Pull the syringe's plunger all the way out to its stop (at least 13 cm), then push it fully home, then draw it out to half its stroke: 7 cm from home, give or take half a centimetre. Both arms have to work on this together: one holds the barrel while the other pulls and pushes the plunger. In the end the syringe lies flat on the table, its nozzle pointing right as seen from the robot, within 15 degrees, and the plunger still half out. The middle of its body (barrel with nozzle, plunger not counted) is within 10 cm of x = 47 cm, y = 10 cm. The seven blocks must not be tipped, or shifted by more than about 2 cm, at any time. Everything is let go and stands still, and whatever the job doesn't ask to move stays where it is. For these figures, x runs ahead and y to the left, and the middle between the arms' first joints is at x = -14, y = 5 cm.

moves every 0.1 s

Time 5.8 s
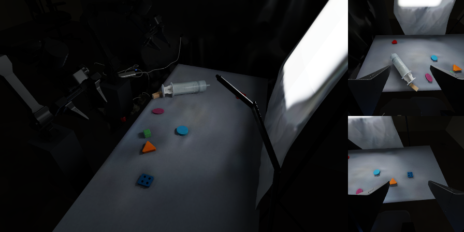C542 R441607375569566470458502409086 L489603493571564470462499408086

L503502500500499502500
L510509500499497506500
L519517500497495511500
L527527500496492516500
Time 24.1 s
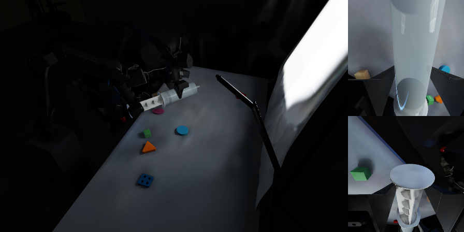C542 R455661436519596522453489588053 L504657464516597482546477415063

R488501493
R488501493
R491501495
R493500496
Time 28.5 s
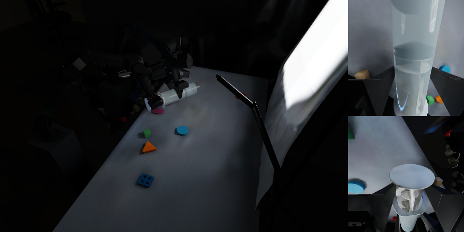C542 R476660448519596522453489588053 L504657464516597482546477414063

R487502493
R490501495
R490501494
R488500493
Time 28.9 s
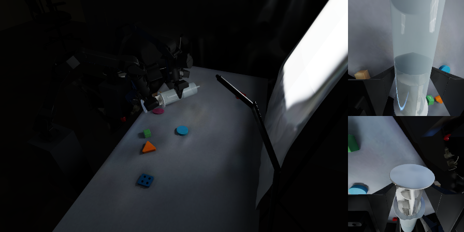C542 R471660445519596522453489588053 L504657464516597482546477415063

R487502493
R489501494
R491501495
R493501496
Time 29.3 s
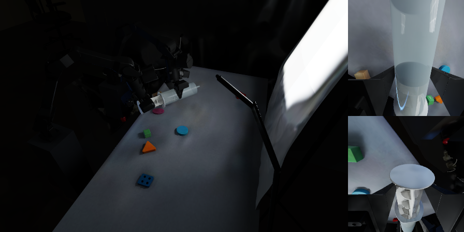C542 R467660443519596522453489588053 L504657464516597482546477415063

R496500497
R497500498
R498500499500500500534
R499500500500500500534
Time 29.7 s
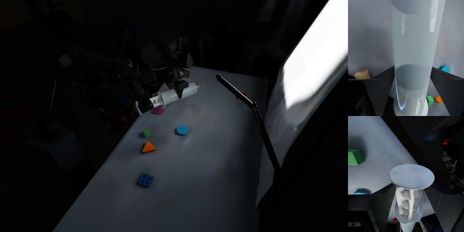C542 R466660442519596522453489588065 L504657464516597482547476415063

R500499500500500500531
R501499499500500500511
hold
hold
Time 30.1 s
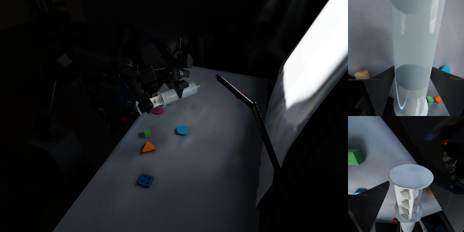C542 R466660442519596522453489588087 L504657465516597482547476415063

hold
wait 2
R498495499
R497489497
R496486496500500499500
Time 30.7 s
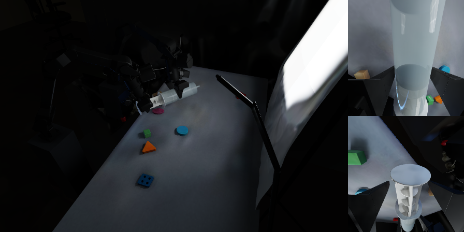C542 R465658441518596522453489588087 L504657465516597482547476415063

R496485496501500498500
R496486497
R495486496
R496486497500500499500
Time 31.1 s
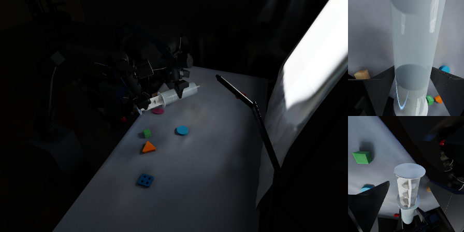C542 R464652440520595522453489588087 L504657465516597482547476415063

R498490498
R497490498
R497488497500499498500
R496486496
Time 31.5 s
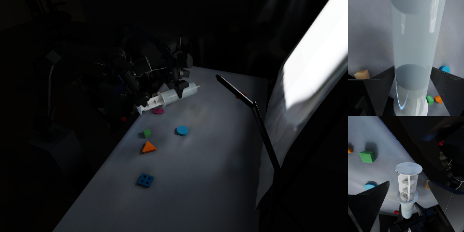C542 R463647439522595523452490587087 L504657465516597482547476415063

R496485496
R496485496501500499500
R497489498
R499495499
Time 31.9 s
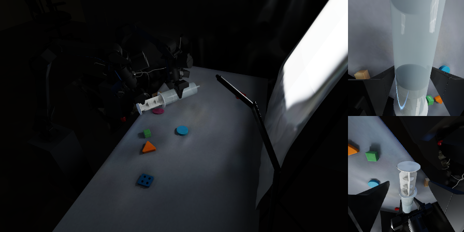C542 R462643438523595523452490587087 L504657465516597482547476415063

hold
hold
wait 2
L502498501503507499490
L503498500506514499490
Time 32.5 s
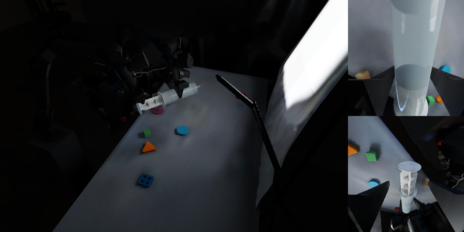C542 R462642438523595523452490587087 L504657465515597483542478412063

L503497500508519498490
L502497499508519498490
L502497500508518499490
L502496500508519499490
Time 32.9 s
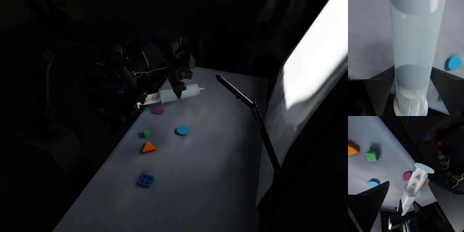C542 R462642438523595523452490587087 L505656465513599490517488402063

L503496500508519499490
L503497500508519499490
L502497500507519499490
L503497500507520499490
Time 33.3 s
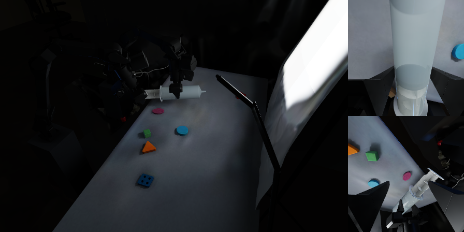C542 R462642438523595523452490587087 L506654465512599496490498401063

L504497500507520499490
L504497500506519499490
L505497498506519498490
L506497498505520498490
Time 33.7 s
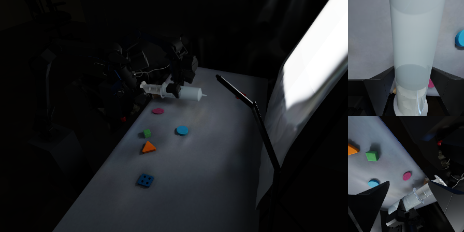C542 R462642438523595523452490587087 L508653465513599501463506407063

L507497497505520497490
L508498497505520497490
L510498496504520496490
L510498495504520495490
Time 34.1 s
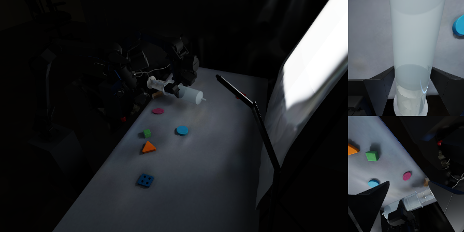C542 R462642438523595523452490587087 L512653464517598502439513422063

L511498494504519495490
L512498493503519495490
L512498493503518494490
L512499493503518494490
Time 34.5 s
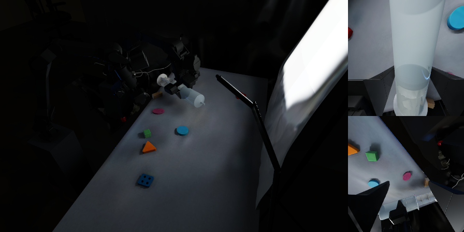C542 R462642438523595523452490587087 L517652461525597501422520441063

L512500493503517494490
L512499493502516494490
L513499492503515494490
L512500492503515494490
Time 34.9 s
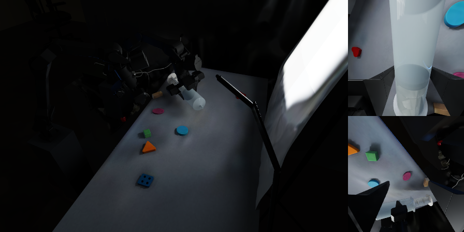C542 R462642438523595523452490587087 L522652458532595498413528460063

L512500493503515494490
L512501492503515494490
L512501491503514494490
L511501492503514494490
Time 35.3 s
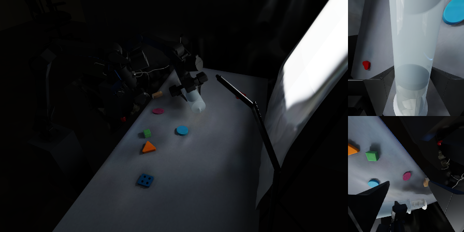C542 R462642438523595523452490587087 L527652455538592494409536480063

L511502492504513493490
L511502491504513493490
L511503491504513494490
L511504492504513495490
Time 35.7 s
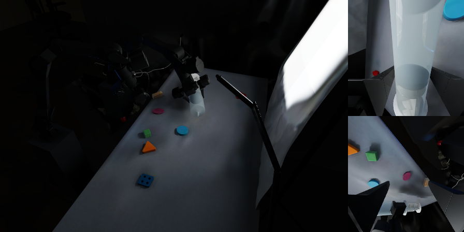C542 R462642438523595523452490587087 L531654452544589491410544499063

L510506492504512495490
L510506493504511494490
L510507493504510494490
L509508493503509495490
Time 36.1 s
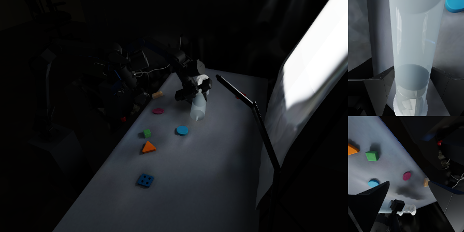C542 R462642438523595523452490587087 L535656449549586488415550515063

L507510494503508496490
L507509494503507497490
L507511495503505497490
L506511495502504497490
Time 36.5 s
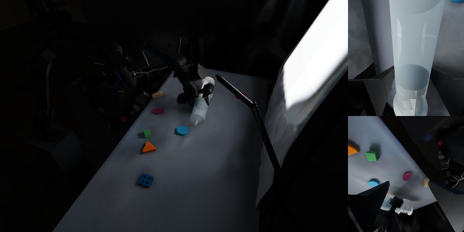C542 R462642438523595523452490587087 L538661447551585487419553524063

L504512496501504498490
L503512498501503499490
L502509498
L502507499
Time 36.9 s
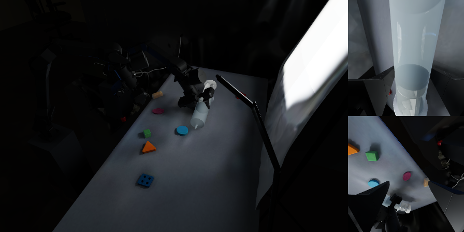C542 R462642438523595523452490587087 L539665446552584486420554527063

L502505499
L501504499
L501503499
L501501500
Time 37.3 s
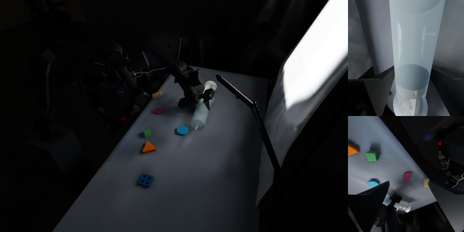C542 R462642438523595523452490587087 L539666445552584486420554527063

L501501500500500500516
L500501500500500500516
L500500499500501500515
hold
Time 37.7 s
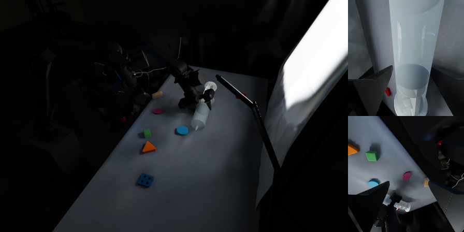C542 R462642438523595523452490587087 L539666445552584486420554527077

hold
hold
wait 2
L497497501
L495492502
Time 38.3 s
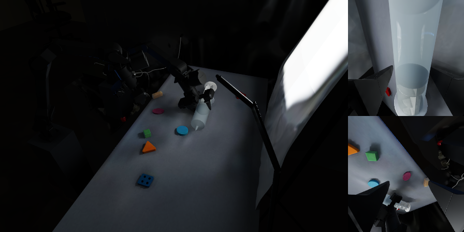C542 R462642438523595523452490587087 L539666446552584486420554528076

L493488503500499500509
L492487504500499500509
L491488503
L492488503
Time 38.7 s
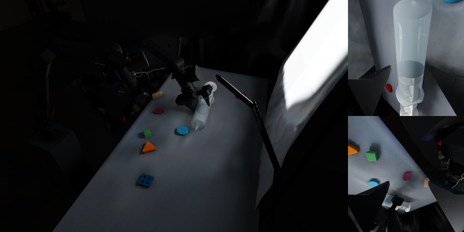C542 R462642438523595523452490587087 L535661446552584486420554528085

L492487503
L492488504
L493490503
L493489502
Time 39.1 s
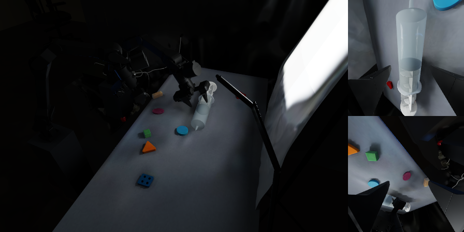C542 R462642438523595523452490587087 L533656447552584486420554528085

L492488503
L492488504
L494491503
L498496501
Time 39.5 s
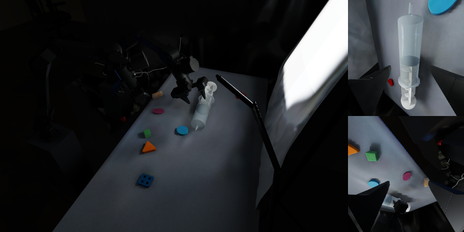C542 R462642438523595523452490587087 L530652448552584486421554528085

hold
hold
hold
hold
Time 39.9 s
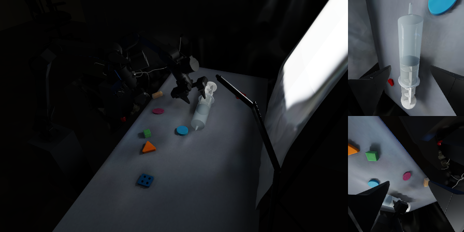C542 R462642438523595523452490587087 L530652448552584486420554528085

hold
hold
hold
hold
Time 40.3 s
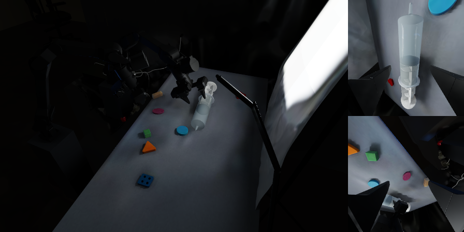C542 R462642438523595523452490587087 L530652448552584486420554527085

hold
hold
hold
hold
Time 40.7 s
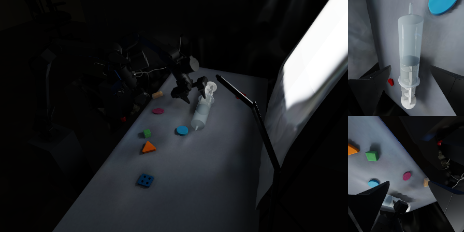C542 R462642438523595523452490587087 L530652448552584486421554527085

done
